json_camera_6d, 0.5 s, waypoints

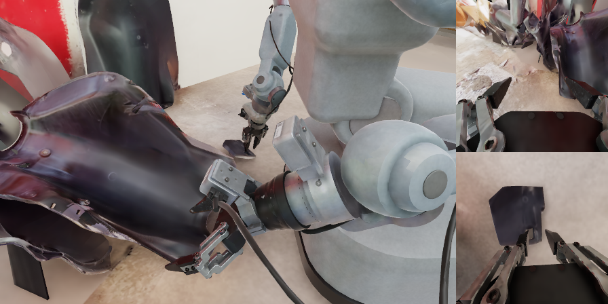R 83 -14 1252, -13 65 75, 86 -30 41, 35. L -69 122 476, -80 36 49, 22 -57 79, 101. Camera 750, 0 -82 -58
{"right": {"position": [0.083, -0.014, 1.252], "rotation": [-0.496, -0.697, 0.519, 0.859, -0.304, 0.413], "gripper": 0.035}, "left": {"position": [-0.069, 0.122, 0.476], "rotation": [-0.562, -0.738, -0.372, 0.224, -0.569, 0.791], "gripper": 0.101}}

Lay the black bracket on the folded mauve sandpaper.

{"right": {"position": [0.088, -0.069, 1.202], "rotation": [-0.497, -0.697, 0.517, 0.858, -0.303, 0.416], "gripper": 0.036}, "left": {"position": [-0.069, 0.122, 0.476], "rotation": [-0.562, -0.738, -0.372, 0.224, -0.569, 0.791], "gripper": 0.101}}
